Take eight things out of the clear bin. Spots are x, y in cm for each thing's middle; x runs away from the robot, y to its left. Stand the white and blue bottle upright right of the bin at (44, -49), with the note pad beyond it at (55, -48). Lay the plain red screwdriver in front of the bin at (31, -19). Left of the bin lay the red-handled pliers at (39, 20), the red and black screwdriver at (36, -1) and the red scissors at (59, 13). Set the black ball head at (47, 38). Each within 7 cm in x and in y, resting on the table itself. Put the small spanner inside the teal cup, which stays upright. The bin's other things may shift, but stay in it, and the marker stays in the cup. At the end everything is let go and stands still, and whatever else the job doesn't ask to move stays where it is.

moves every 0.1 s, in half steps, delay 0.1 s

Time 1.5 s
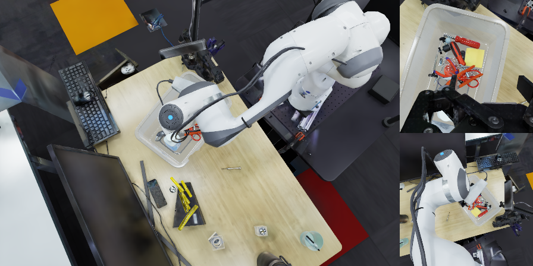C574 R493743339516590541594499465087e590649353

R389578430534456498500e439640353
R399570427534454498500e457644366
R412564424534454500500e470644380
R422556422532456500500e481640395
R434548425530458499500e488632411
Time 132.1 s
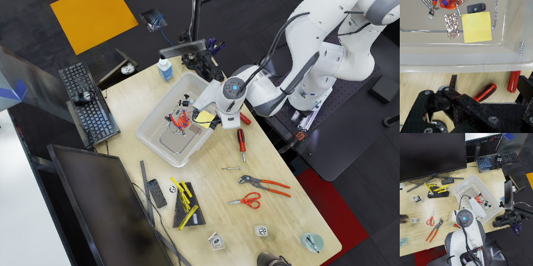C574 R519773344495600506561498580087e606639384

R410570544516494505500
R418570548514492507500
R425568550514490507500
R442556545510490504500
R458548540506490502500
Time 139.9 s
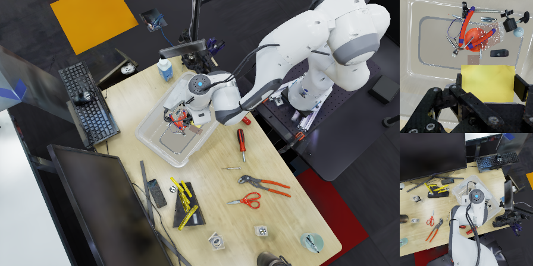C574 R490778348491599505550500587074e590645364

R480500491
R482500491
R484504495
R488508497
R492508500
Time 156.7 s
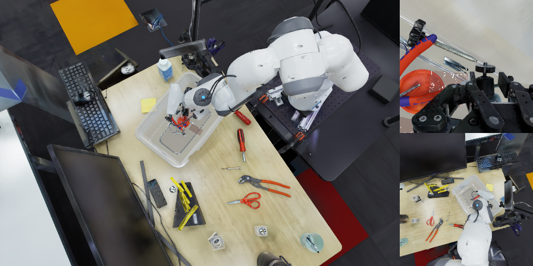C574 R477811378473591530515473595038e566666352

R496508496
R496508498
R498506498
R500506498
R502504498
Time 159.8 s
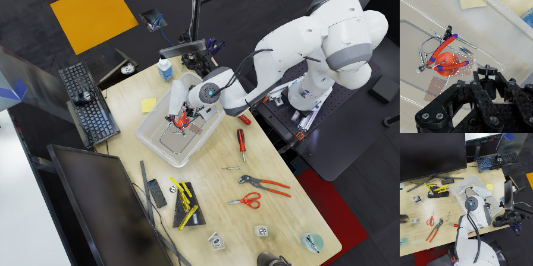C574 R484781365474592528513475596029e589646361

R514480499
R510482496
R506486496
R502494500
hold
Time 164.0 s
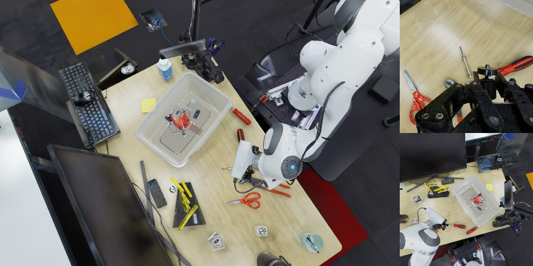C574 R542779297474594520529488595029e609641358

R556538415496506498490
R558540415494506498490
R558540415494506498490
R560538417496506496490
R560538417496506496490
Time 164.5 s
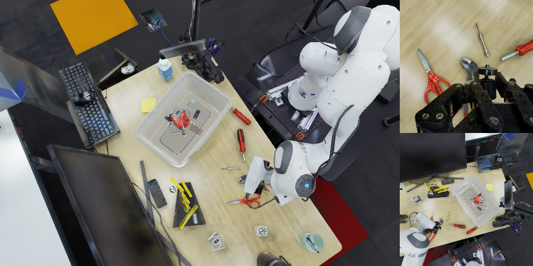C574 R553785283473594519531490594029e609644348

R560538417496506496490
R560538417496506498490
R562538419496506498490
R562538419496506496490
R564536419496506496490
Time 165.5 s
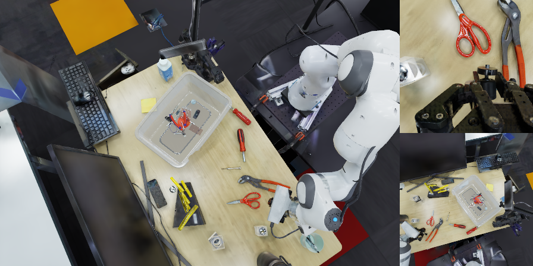C574 R576798256473595515534495594029e615655329

R543520446500506498490
R541522450500506496490
R538522456500506496490
R538520458500506496490
R534516468500504496490
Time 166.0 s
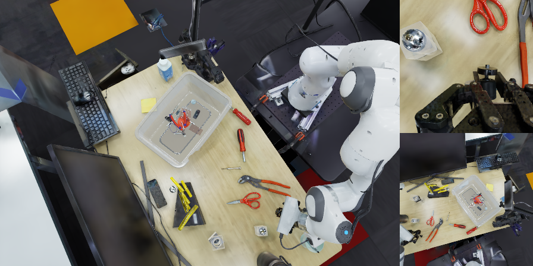C574 R584802246472595514536496593029e618660323

R529520473500504494490
R523522481500504494490
R521524483502504494490
R519522485500504496490
R519522485500504496490
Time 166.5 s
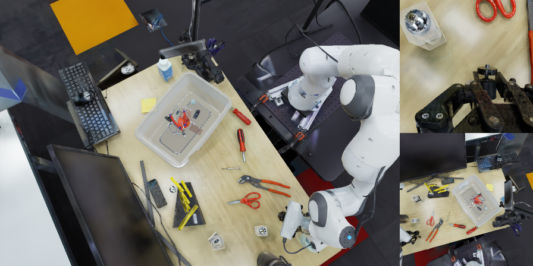C574 R587805243472595514536496593029e619664320

R517522489500504494490
R515522489500504494490
R513522489500504494490
R513516489498504494490
R512512491498504494490
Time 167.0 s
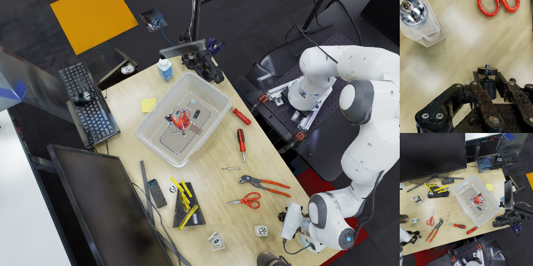C574 R588808242471595515536496593029e620666318

R512506491498504494490
R512504491498504494490
R512504491498504494514
R512504491498504494511
R510504493498502496511
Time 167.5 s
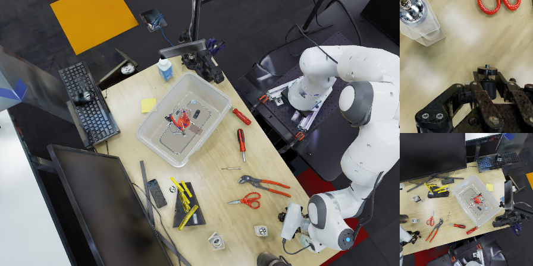C574 R588809242472595515537496593031e620667317

R506504494500500496507
R502504498
hold
hold
hold
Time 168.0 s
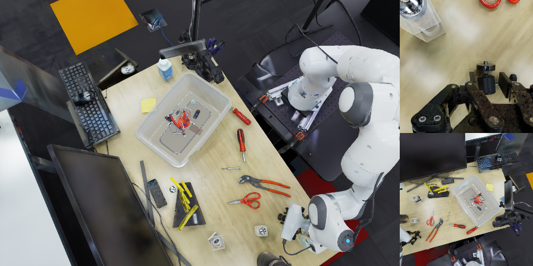C574 R590810241474595515538496592040e620667317

hold
hold
hold
hold
hold
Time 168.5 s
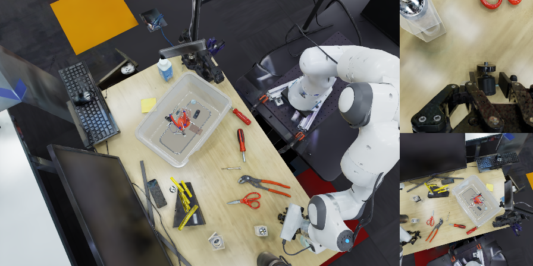C574 R589810241474595515537495593040e619667317

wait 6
R502490500
R504484498
R504458496
R504434496
R490402496
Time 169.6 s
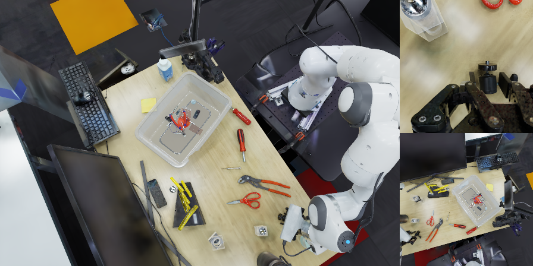C574 R589808240474595515537495593040e619666317

R476378497
R462374500
R452380504
R460410508
R470438509
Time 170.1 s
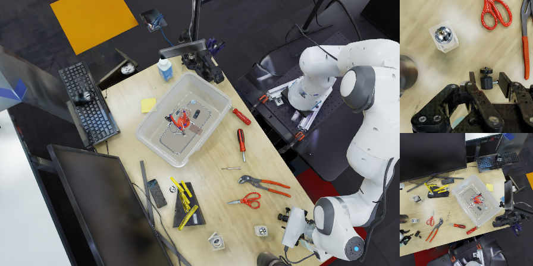C574 R584788237474595515537495593040e618659324

R486468509
R494488508
R500496506
R500498506
R500498506
R500498506
R500498506
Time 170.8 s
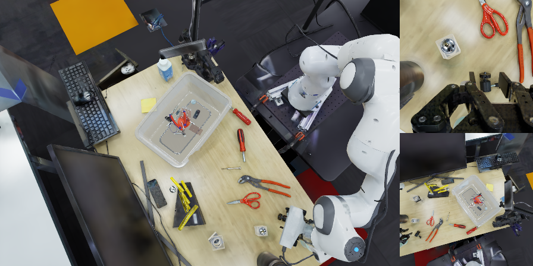C574 R581783238475596515537495593040e617656327

R500498504
R500498504
R500498502
hold
hold
hold
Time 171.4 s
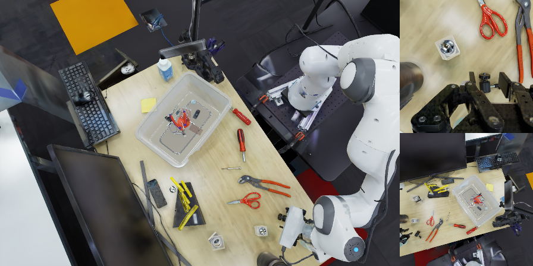C574 R581782238474595516538495593040e617656327

hold
hold
hold
hold
hold
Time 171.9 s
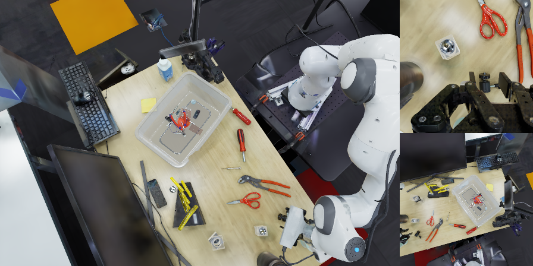C574 R581782238474595516537495593040e617656327

hold
hold
hold
hold
hold
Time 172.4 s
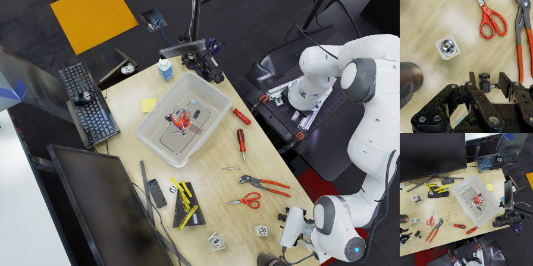C574 R581782238474595516537495593040e617656327

hold
hold
hold
hold
hold
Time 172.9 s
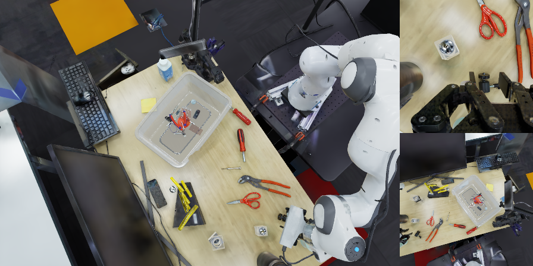C574 R581782238474595516537495593040e617656327

done
